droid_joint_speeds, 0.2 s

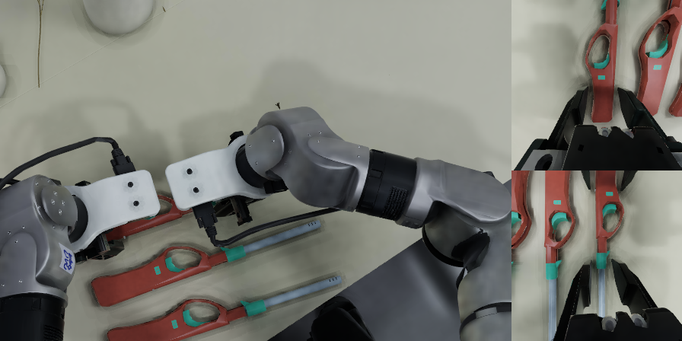R joints -59 -39 43 6 13 48 54, 313 -52 12, 13 51 -85, 97 -23 2, 26. L joints -89 30 -79 47 -16 10 -70, 346 57 12, -6 -24 -97, -97 25 0, 43. Camera 157 -11 827, 19 -12 -97, -54 -84 0

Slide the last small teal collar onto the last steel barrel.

[-0.01, -0.02, -0.02, -0.04, 0.00, 0.02, -0.01, 0.68, 0.00, 0.03, 0.01, -0.05, 0.00, 0.02, 0.00, 0.46]
